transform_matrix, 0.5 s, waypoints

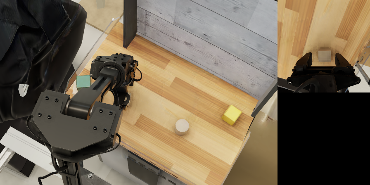R 267 58 37, 4 0 -100, -96 -26 -4, 50. Camera -12 -119 869, 33 17 -93, 46 -89 0
matrix: 0.263 -0.964 0.036 0.267 -0.965 -0.263 0.004 0.058 0.006 -0.036 -0.999 0.037; gripper: 0.050

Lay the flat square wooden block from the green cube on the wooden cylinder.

matrix: 0.261 -0.965 0.027 0.266 -0.965 -0.261 0.001 0.061 0.006 -0.026 -1.000 0.016; gripper: 0.048
